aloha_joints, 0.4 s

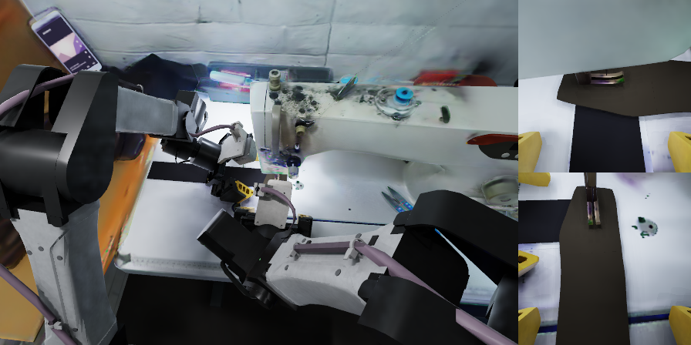R joints 60 111 49 -1 44 53, 282 21 14, 76 -7 -65, -8 -100 2, 86. L joints -4 127 74 -34 56 85, 376 75 12, -3 -82 -57, -100 3 0, 84. Camera 47 5 567, 51 9 -85, 9 -99 -4
[-0.078, 2.218, 1.299, -0.586, 0.971, 1.487, 0.89, 1.046, 1.942, 0.848, -0.026, 0.775, 0.931, 0.91]

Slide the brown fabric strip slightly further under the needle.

[-0.074, 2.208, 1.305, -0.614, 0.970, 1.494, 0.97, 1.054, 1.924, 0.852, -0.053, 0.778, 0.939, 0.98]
